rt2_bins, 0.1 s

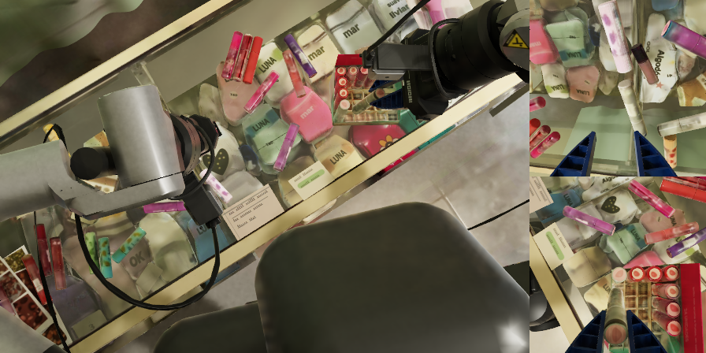R 340 -191 135, 10 47 -88, 98 -18 1, 17. L 338 109 93, 22 -9 -97, -28 95 -15, 31. Camera 106 40 950, 18 -4 -98, -23 -97 0

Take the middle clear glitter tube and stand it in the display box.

0 128 128 122 130 128 129 255 131 129 121 134 131 142 175
